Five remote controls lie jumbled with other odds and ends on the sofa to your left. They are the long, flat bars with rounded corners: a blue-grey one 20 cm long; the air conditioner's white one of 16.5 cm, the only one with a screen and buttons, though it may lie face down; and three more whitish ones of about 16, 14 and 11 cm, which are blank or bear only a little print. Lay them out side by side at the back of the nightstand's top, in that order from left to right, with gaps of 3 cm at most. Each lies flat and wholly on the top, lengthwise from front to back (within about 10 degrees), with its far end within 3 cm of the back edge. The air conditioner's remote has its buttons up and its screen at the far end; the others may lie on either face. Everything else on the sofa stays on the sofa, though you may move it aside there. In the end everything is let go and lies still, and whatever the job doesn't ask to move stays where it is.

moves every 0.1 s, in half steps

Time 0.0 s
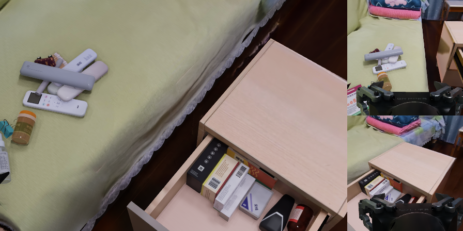C560 R565698289503557582600500497104e514661152 L410700337543559569584503445104e374661196

R496500516500498500500 L502504510497504503460
R490502528498496499500 L502506520495508507460
R483502551498492499500e576510511 L507510535492514509465e415498572
R479502565498490499500e598514520 L507514544489518511484e398492596
R476504566496488500500 L507516544490520513495
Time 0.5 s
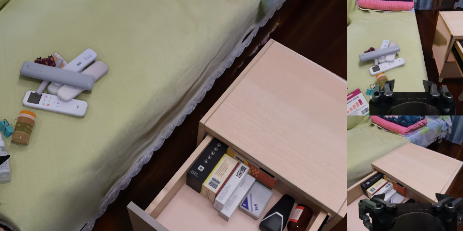C560 R562699300498559581600499503104e529663155 L411703344545566560577505436061e358660211

R476504566497490501500 L506516546491518511500
R478500571498490499500 L507516549488520512500
R475504570498490499500e659456535 L505518550487520514500e383396642
R486508538496492498500 L498518525491512511500
R484508539496492500500 L500520530491514511500
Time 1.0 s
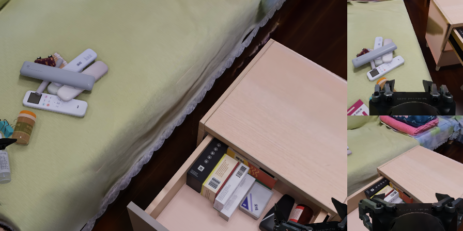C560 R557699315492560580599499510104e556661165 L413706355547575547566505425060e337644240

R482506558496492498500e598480561 L507522549486522513500e452418643
R485504550499492497500 L502514551490518513500e461410633
R485506546498492499500 L498518551489518515500
R484504554497492501500e573482568 L506524553484524517500
R485502561496490498500e577476579 L498518571487526521500
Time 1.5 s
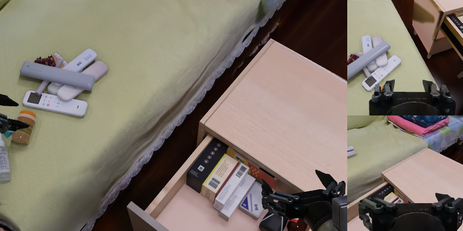C560 R552699328486562578598500517104e575657180 L417709368546584528549502413060e333618277

R485504561497492497500 L486524568486524522500
R485504561498492499500 L486536564487526525500e613360668
R482504562497490501500e551482580 L497534564493528521500
R487504562496492498500e550476582 L500528561497526516500
R488504560497492497500 L503522564501528513500
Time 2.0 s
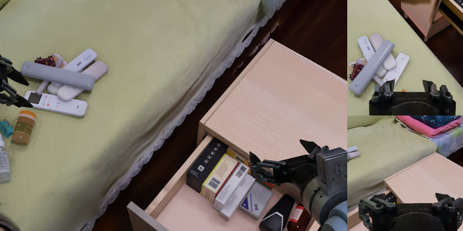C560 R547700344481564575597499525104e587654200 L417715383536592512526502404060e356587313

R484504558496492498500 L505522565501528513500
R485502561498492499500e525484578 L504520567501528513500
R487502562499492497500 L505518565502530512500
R488504560496492498500 L503520564503528512500
R486504557498492499500e514484574 L504520562503526514500
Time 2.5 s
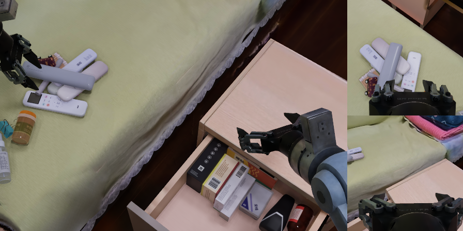C560 R543701358476565572595500533104e592652219 L419719398528596504500504400060e375589328

R491502551498494499500 L507516555502524512500
R492502538 L504512543501516507500
R494502530498496499500e505484539 L500510535502512505500
R493504525e509478534 L501508529500512504500
R497502523498498499500 L504506526500512504500
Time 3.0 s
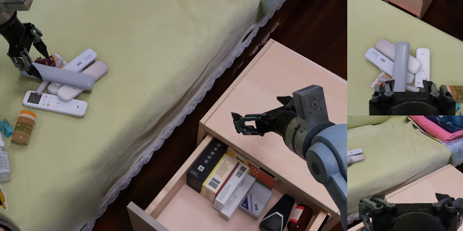C560 R540701367473567570593500536104e594649230 L420722407522597500485504401060e386595335

R497500518500498500500 L503506523502510505500
R498502514 L504504517501506503500
R497502512498498499500e511472520 L503504512499506502500
R497502512e514464523 L502504512501506503500
R503500514 L505504513501506503500
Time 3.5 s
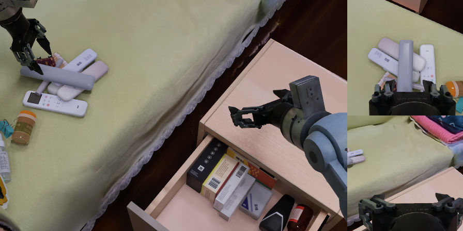C560 R539701370472567569593500538104e595645234 L420723411519598500479504402060e391598337

R501502513501498498500 L505504513499506502500
R497502507e507478514 L502502510
Re509476510 L501500507e496508500
R504502500
hold
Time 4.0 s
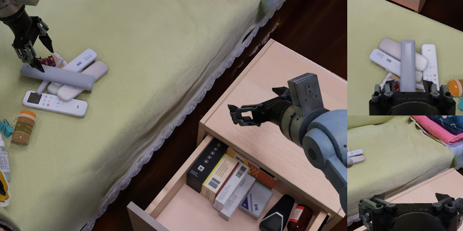C560 R539701372472567569592499539104e596642237 L421723412519598499476503403060e392601338

hold
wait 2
L505508498
L510516498
L517532496
L521540496
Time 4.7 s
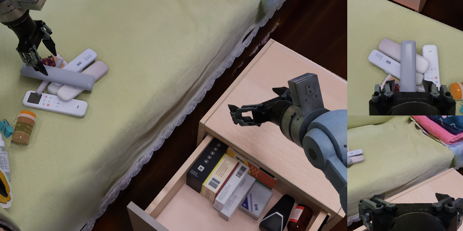C560 R539701372472567569592499539104e596642237 L422728412519598499477503403060e394603339

L517534496
L512528498
L510524502
L511524500
L509520499
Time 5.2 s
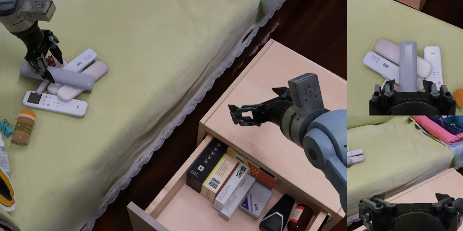C560 R539701372472567569592499539104e596642237 L424734411518598499477503403060e396608340

L508514501
L509512499
L509510499
L507512499
L506512501
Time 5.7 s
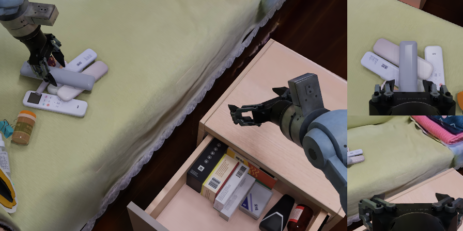C560 R539701372472567569592499539104e596642237 L425738411518598499477503403060e397611340

L508508501
L506504501
L506500501
L504500500
L504500500
L504500500
hold
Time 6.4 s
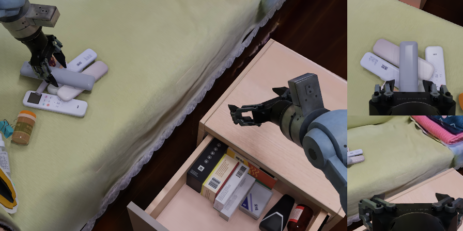C560 R539701372472567569592499539104e596642237 L426738411519598499477503403060e398612340

hold
hold
R500500500500500500466 L502500501500500500460
R500500500500500500466 L502500501500500500460
R500500500500500500474 L500500500502500501460
R500500500500500500492 L499498502502500501461
